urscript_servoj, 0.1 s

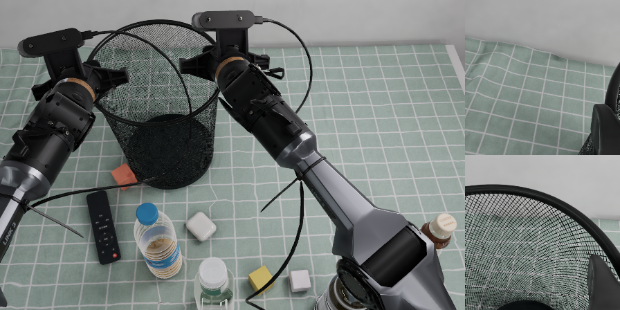R joints 35 129 -136 -28 44 42, 557 25 269, 85 20 -49, 16 -98 -13, 15. L joints -16 100 -89 39 30 -52, 522 236 270, 85 11 -51, 17 -98 7, 12. Camera 15 15 813, 53 -2 -85, -3 -100 0
servoj([0.6150, 2.2490, -2.3763, -0.4917, 0.7759, 0.7382]) # right
rq_move(217) # right
servoj([-0.2711, 1.7422, -1.5511, 0.6753, 0.5322, -0.8991]) # left
rq_move(225) # left

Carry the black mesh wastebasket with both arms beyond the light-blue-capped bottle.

servoj([0.6140, 2.2558, -2.3794, -0.4888, 0.7793, 0.7309]) # right
rq_move(255) # right
servoj([-0.2673, 1.7469, -1.5476, 0.6716, 0.5236, -0.8802]) # left
rq_move(255) # left
